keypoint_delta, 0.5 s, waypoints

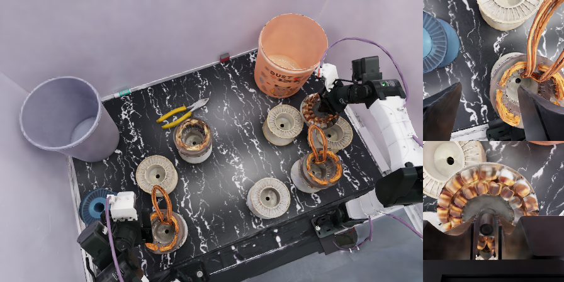R 382 858 406, -45 83 32, 61 2 80, 16. L -217 829 22, -3 76 65, 100 -1 5, 70. Camera 1045, 0 95 31, 100 0 0

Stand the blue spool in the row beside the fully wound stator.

R500500500510501512491500487 L402570552481492519475492493
